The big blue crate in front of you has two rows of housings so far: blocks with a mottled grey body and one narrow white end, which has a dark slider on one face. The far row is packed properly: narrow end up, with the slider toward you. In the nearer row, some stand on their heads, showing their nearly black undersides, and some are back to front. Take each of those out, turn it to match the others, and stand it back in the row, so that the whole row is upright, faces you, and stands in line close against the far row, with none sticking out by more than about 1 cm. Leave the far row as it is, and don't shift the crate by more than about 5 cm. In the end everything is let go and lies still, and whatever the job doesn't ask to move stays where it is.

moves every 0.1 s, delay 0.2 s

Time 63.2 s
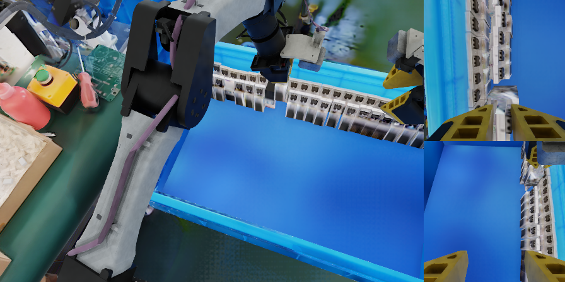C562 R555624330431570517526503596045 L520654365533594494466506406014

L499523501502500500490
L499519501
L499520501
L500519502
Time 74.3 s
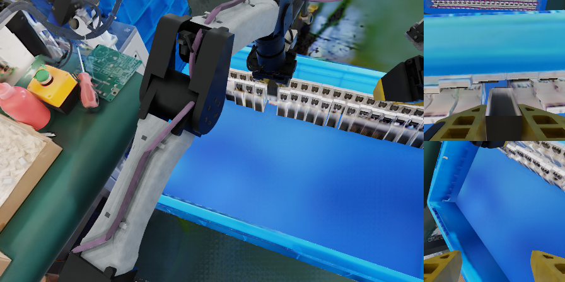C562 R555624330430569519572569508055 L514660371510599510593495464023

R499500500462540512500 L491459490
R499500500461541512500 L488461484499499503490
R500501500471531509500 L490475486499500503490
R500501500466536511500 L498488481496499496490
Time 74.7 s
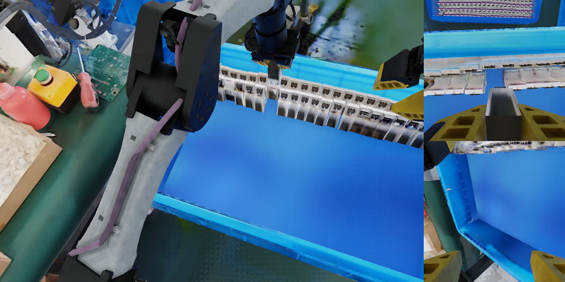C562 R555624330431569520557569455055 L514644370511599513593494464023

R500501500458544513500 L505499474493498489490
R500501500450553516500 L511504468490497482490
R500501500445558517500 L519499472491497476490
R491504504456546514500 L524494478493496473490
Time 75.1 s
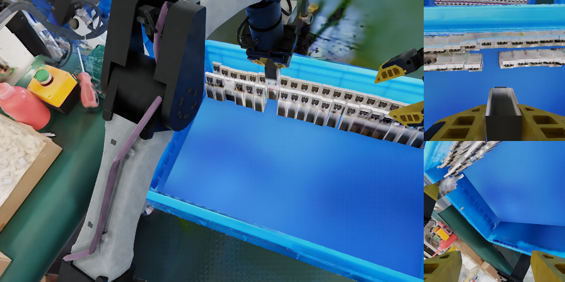C562 R555624331432570521526550417055 L513640361516598506593487466023

R481507508469533510500 L527492480494496471490
R470511513478524507500 L526493482494496471490
R462515514482518506500 L524494484494496473490
R467514511486514505500 L520495491496496478490
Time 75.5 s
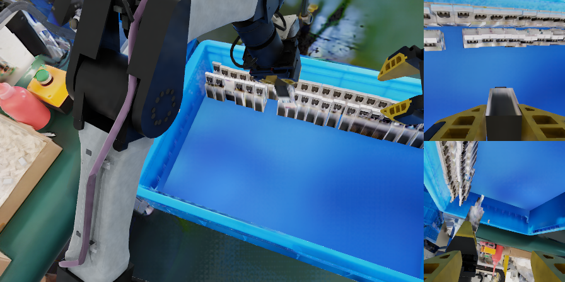C562 R552624333433571522487518402055 L519639351539592499588462471023

R475516510489512503500 L517494494497497480490
R482516508491511502500 L515494495497497482490
R484516507492509502500 L513494495497498484490
R486515506494507501500 L511495496498498486490
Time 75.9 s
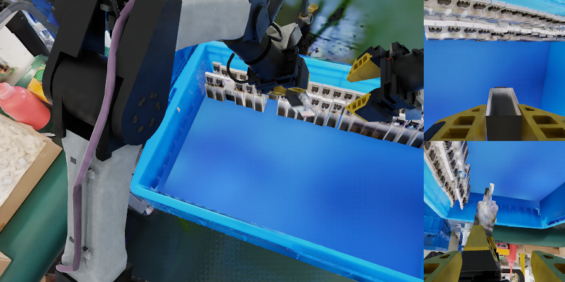C562 R541627336432571521477507403055 L523638346555583496581446477023

R488513504495505501500 L509496499499498489490
R490513502496504500500 L507497499499499491490
R493513501497503500500 L506497500499499492490
R493514499497502499500 L505497499499499492490
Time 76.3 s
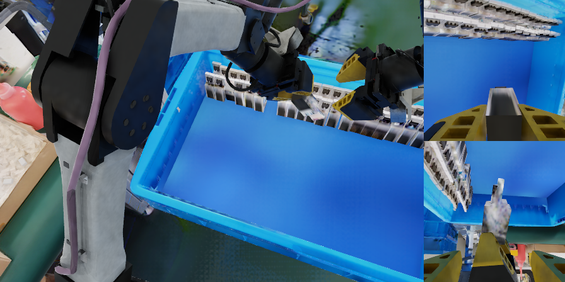C562 R537629338432570521472502404055 L526638343563578496576438480023

R493515499497502499500 L504498498499499492490
R492515499497502499500 L505498498499499493490
R493514499497502499500 L504498499500500493490
R496512498 L503499501500500495490
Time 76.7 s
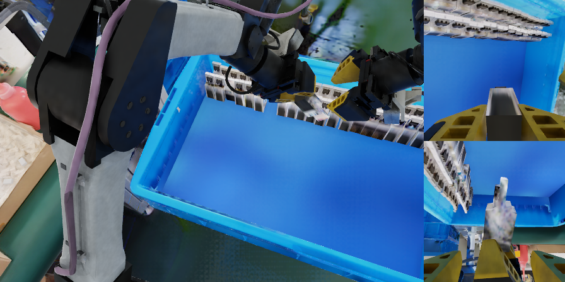C562 R536631339432570521471502404055 L527637342566575495573434482023

R498510497 L503499501500500496490
R499509497 L502499502500500497490
R499508496 L502500502500500497490
R499508496 L501500502500500497490
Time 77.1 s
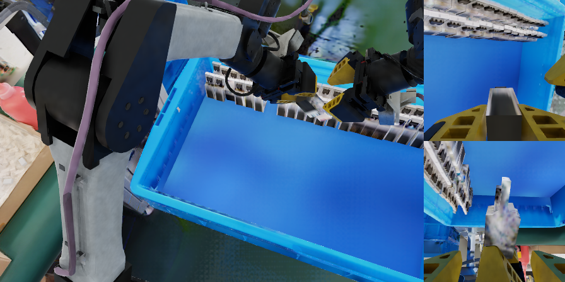C562 R535632339432570522471501404055 L527637342568573495571432482023

R499507497
R499504499
L499502500
L499502500
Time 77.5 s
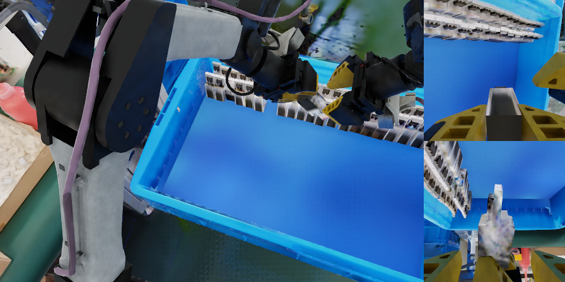C562 R535634338433571521470500405055 L528636342570571496570431482023

L500503499
L500502499
L500502499
L500502499
R495505502 L500502500
R491509504 L499502499
R488513505 L500502500
R487513506 L500502499
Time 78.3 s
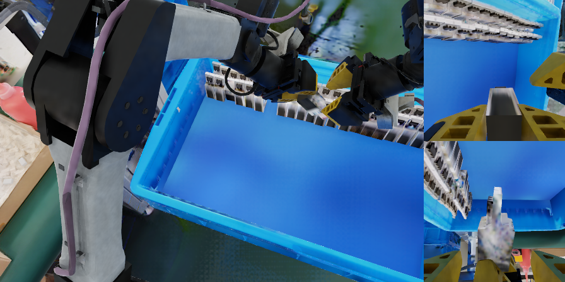C562 R534635339433571521470499405055 L528636342570571496569430482023

R489512506
R490510506
R494506505
R498503503
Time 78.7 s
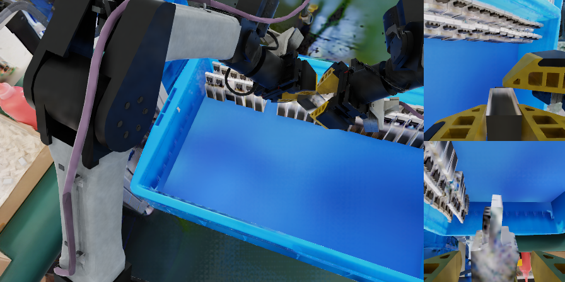C562 R529640340433572520471499404055 L528636342570571496569430482023

R500500502
R501500502
hold
hold
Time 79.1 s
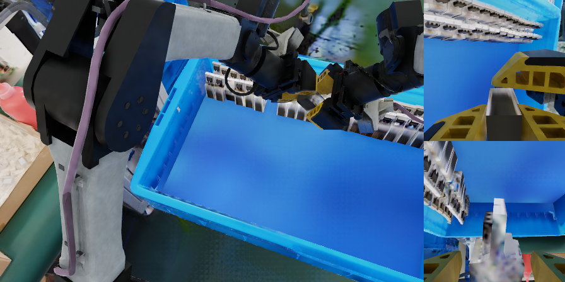C562 R528641340433572520470499404055 L528636342570571496569430482023

hold
hold
R501500500501500500460
R501500500501500500460
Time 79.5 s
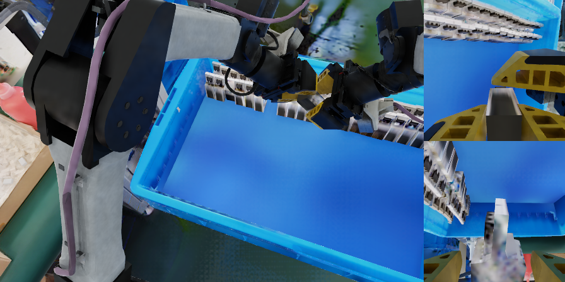C562 R528641341433571521470500405047 L528636342570571496569430482023

R501500500500500500463
R503498503501500499476 L499501498
R502498503501500499476 L499501498
R502498503501500499476 L499501498
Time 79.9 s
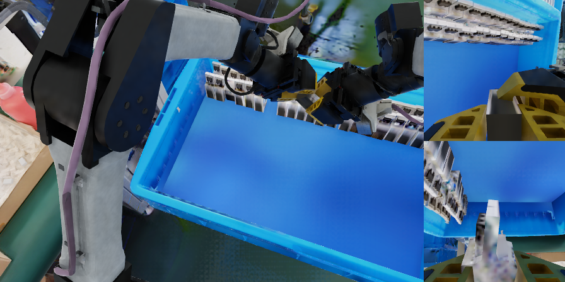C562 R528641340432571519471499404025 L527636343570571497570431482023

R501498503 L499501498499501500515
R501498503 L500501498499501500515
R501498503 L500501498499501500513
R499497502
R498497501 L501500502
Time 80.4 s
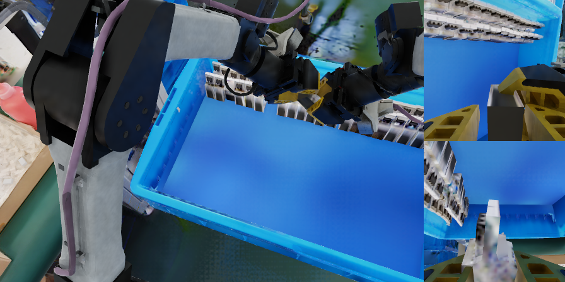C562 R528641340434572520470500404025 L527637342570571495570430483037

R498498499 L501500503
R498498499 L492491505
R498499499 L483481508
R498499499 L480477507498503494500
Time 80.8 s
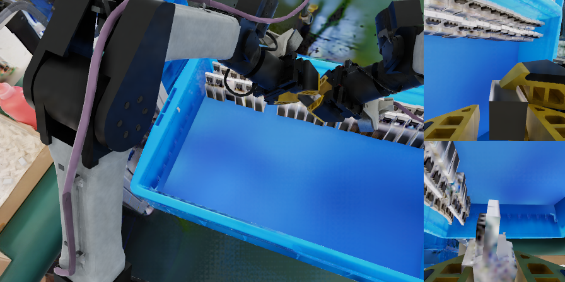C562 R528641341434572521470500404025 L527637342570571494570430483037

R498499499 L480471507496505487500
R500499499515484496490 L482470505495506483500
R501500499530468491490 L485473501493508480500
R501500499543455487490 L492476496493510479500
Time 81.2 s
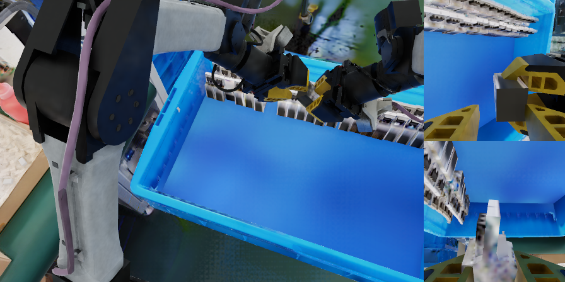C562 R528641341433572520473502404025 L520633344575565489563424485037

R501500500549448485490 L496480494492510479500
R501500500553445484490 L496485492492509483500
R501500500555443483490 L496487493493507485500
R501500500556442483490 L498488495515514485500
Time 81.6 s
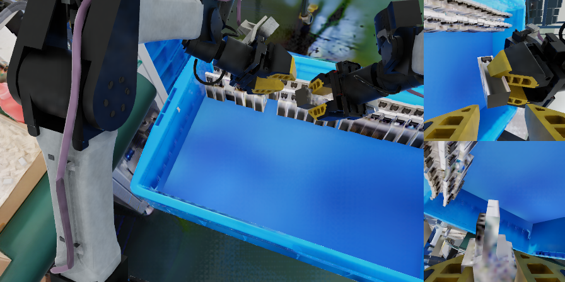C562 R528641340432571520525548416025 L518627343585547479545412486037

R501500500556441483490 L499490497536521482500
R501500500557441483490 L500492499553527480500
R501500500557441483490 L500494501562530479500
R501499501557441483490 L500495501566530478500
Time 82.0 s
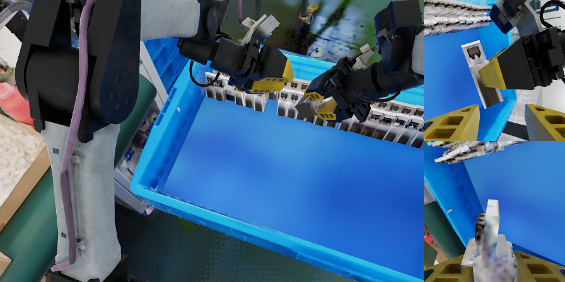C562 R528641340431570519562570466025 L517626343587542475530414458037

R501499500557441483490 L499497501567531478500
R500499500557441483490 L499497501568531478500
R500499500557441483490 L499497501569531478500
R500499501557441483490 L500497501550523483500
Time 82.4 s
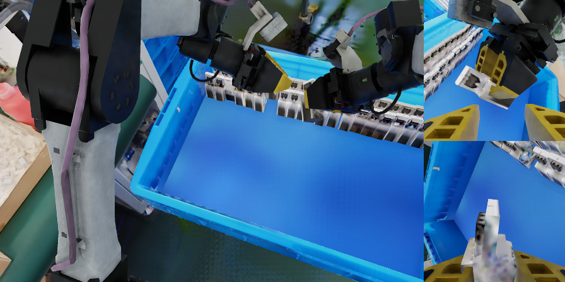C562 R528641340431570517568555549025 L517626343587542476491464407037

R500499500557440483490 L499497501531514489500
R500499500542456487490 L502499500515507494500
R500499500527472492490 L504502499507503496500
R500499500514486496490 L506504499503501497500
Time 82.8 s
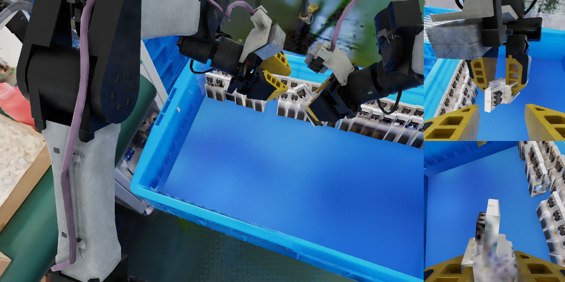C562 R528641340431571516535513593025 L518626344588542476475498403037

R500499500507493498490 L506506497
R500499500504496499490 L507506496
R500499500503497500490 L509507494
L508506495497501500500
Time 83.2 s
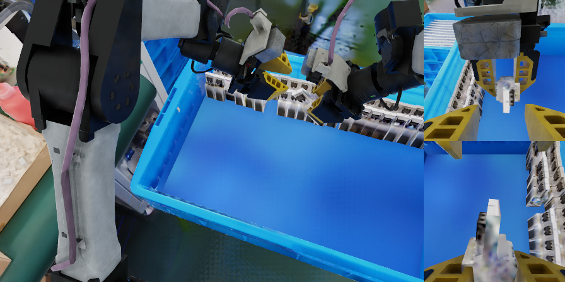C562 R528641340432571516527504596025 L519627345588541478474503403037

L505505495496500500500
L503504496496500500500
L502502497496500500500
L502502496496500500500
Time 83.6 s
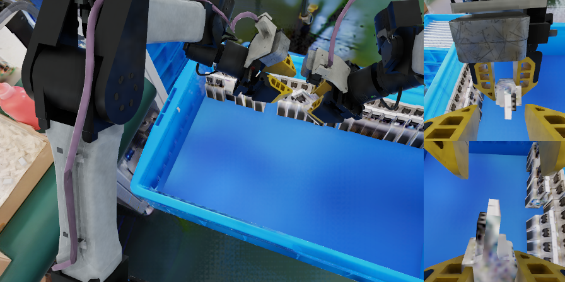C562 R528641340432571516526503597025 L520628344588541477474502403037

L502502496496500500500
L502501497
L501500498
hold
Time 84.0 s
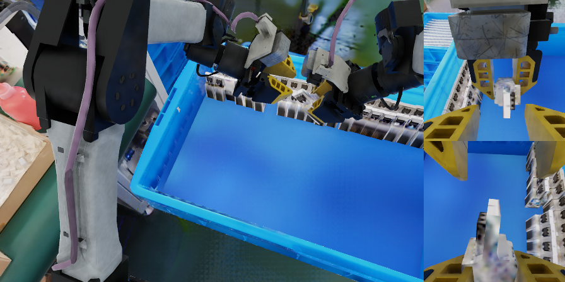C562 R528641340431571516526503597025 L520628344588541477474500403037

hold
hold
hold
hold
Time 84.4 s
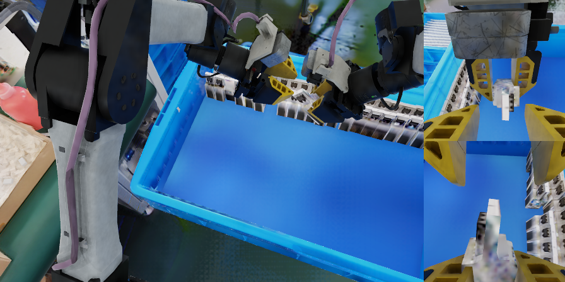C562 R528641340431571516526503597025 L520629343588540476474500403037

L505504496
L509509491
L513513490
L514513492
L510507499503499500500
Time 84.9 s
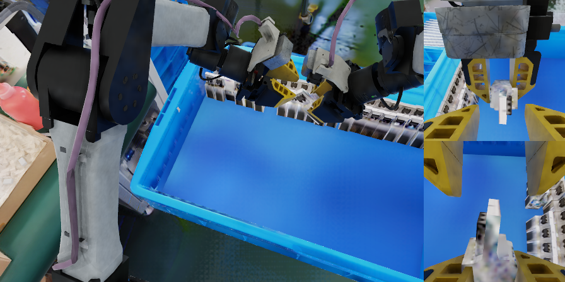C562 R528641340431571516526503597025 L522631340588540474474497404037

L504504503503499500500
L500504504
L499503503
L499503503
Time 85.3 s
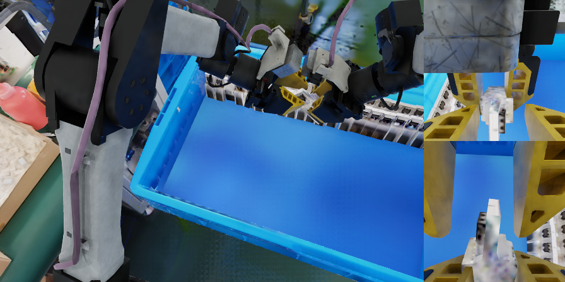C562 R528641340431571516526503597025 L525632339588539474473498404037

L499503503
L499503502
L499503502
L498503501501499501463
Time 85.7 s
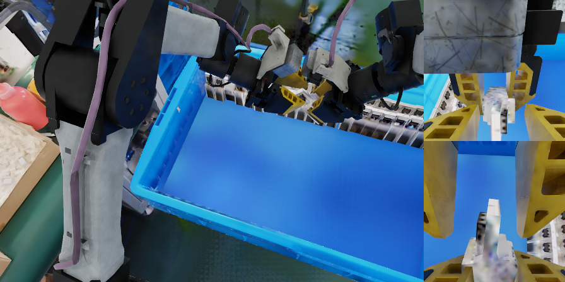C562 R528641340431571516526503597025 L525632340588539475473499404037

L498503500501499501463
L499503500500499501486
L499503499500500501488
L498502499499500502488
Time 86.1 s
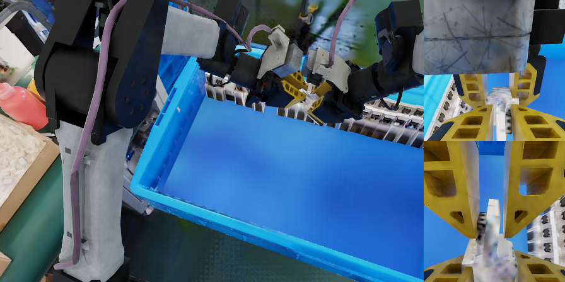C562 R528641340431571516525503597025 L525632340589539476474500404013

L498502499499500502488
R500499501500501500522 L499502499
R500499501500501500522 L499502499
R500500501500501500519 L499502499
hold
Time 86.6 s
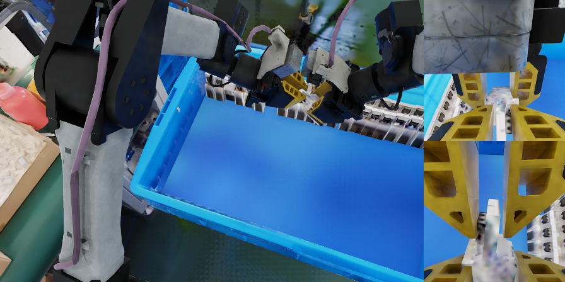C562 R528641340431571517526503596045 L525633340588541476474499403014

R500500498 L501497501
R500500498 L502496501
R507492495 L502497501
R515484493 L502497501
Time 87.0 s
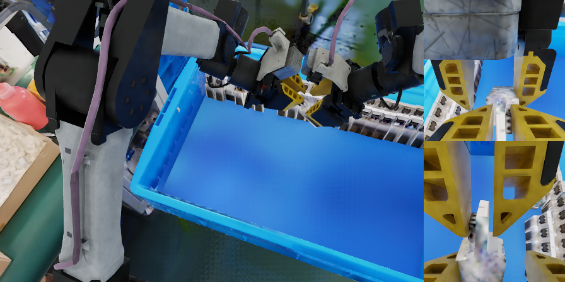C562 R528641341431570517527503596046 L525633340588542476474498403014

R525475489 L494490505501500499490
R531465488 L486483508502500500490
R526463490503498499500 L485481509
R526464488503497499500 L486486516505501507490
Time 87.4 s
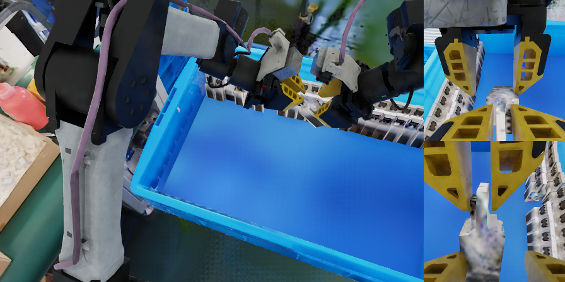C562 R536637338432571517530506595046 L523633340587542475474498404014

R527466486503496500500 L489492519508502514490
R519473489503496500500 L494496514507502513490
R518475490503496500500 L491507512506501518490
R515477491503496499500 L488515512505501522490
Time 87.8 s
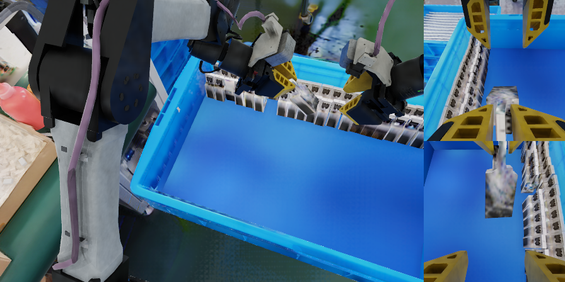C562 R544632335431571517530506595046 L521628347584549478473505404014

R509479494503496499500 L488516519507501526490
R503481497503496499500 L488513522509501527490
R501483500504497499500 L487513520509502528490
R500484501504498499500 L486515518509502529490
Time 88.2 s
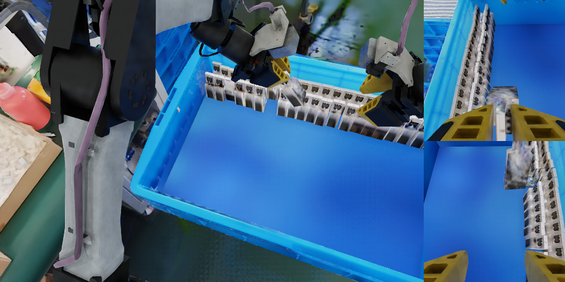C562 R548630333431571516528506596046 L518632353573566482472505404014

R500484501504498499500 L485516519509501530490
R500485501503498500500 L483516519509501530490
R500487501503499500500 L486516517507501526490
R500492501 L488515515505500521490
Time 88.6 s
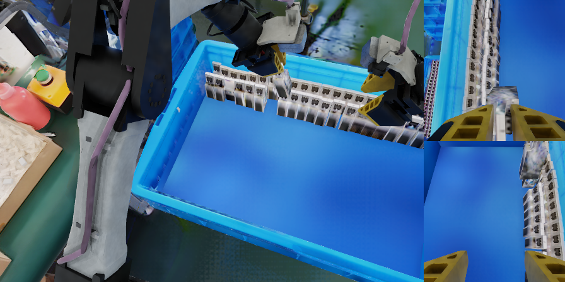C562 R548627333431571516527504596046 L515636361551586489467507406014

R500497500 L489514511503500517490
L491511507502500513490
R500502499 L494508505502500509490
R500502500 L497506503501500506490
